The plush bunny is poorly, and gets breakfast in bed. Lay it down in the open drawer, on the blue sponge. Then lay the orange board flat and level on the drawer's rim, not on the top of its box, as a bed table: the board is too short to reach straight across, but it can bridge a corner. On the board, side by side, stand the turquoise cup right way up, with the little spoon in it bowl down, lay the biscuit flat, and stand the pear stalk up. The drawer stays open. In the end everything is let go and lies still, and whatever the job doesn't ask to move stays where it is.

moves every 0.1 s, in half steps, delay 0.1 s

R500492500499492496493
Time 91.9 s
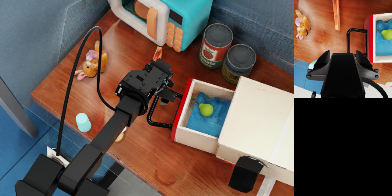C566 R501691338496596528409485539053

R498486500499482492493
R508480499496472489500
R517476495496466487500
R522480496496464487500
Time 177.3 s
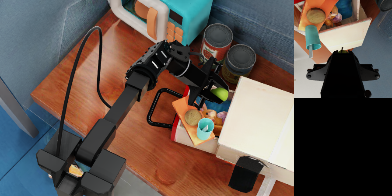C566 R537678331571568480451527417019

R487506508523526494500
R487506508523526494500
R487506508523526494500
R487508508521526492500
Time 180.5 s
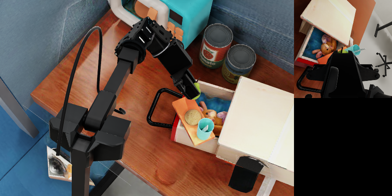C566 R524684333561559447513558580019

R491514506515524481500
R491512504514526479500
R491514506513526479500
R493514505513524479500
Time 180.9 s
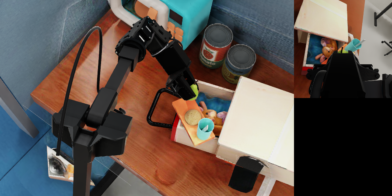C566 R522685334558556442540542581019

R493514505514524479500
R492512503514526479500
R494514503514526477500
R496514503512524477500
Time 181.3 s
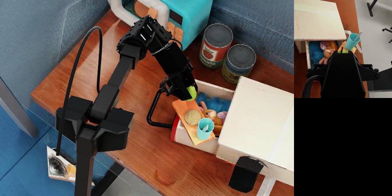C566 R522687334556554437559527576019

R496514501512526477500
R496514503512526475500
R496514503510526476500
R496524503507516484500
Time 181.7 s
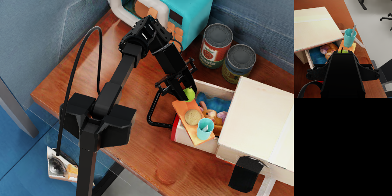C566 R521689334552551431578506562019

R498530500503508493500
R498528500501504496500
R498526500499502496500
R498524500499502496500
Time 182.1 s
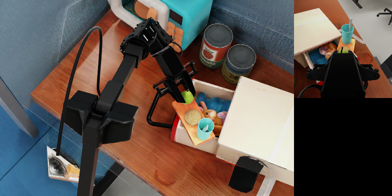C566 R521692334550550429581502558019

R498524500501502496500
R498520500
R498520500
R498522500
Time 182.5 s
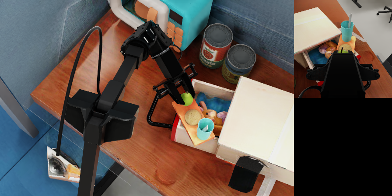C566 R521694334550549429582499557019

R498518500498498500524
R498512498498498500524
R498508498500498500515
R498508500
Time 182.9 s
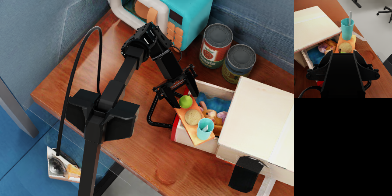C566 R521696334550549429582499557041

R498508500
R498508500
R498506500
R500504498
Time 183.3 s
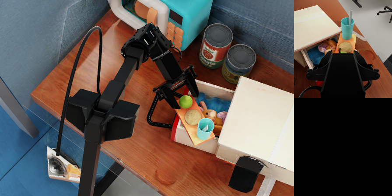C566 R521696334550549429582499557042

hold
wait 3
R494482509
R489466516
R482446526
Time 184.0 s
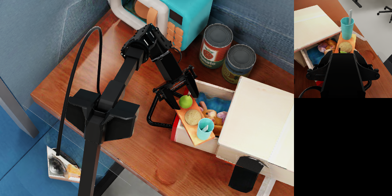C566 R520695335550549428582499557042

R477430533
R479422530
R484416523
R492442514
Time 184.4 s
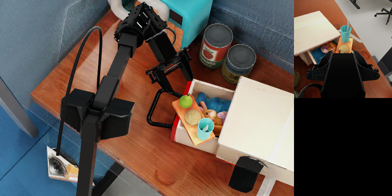C566 R516682340549549428582501557042

R497474505
R498490500
R500490500
R500492500
R500492500
R498494502
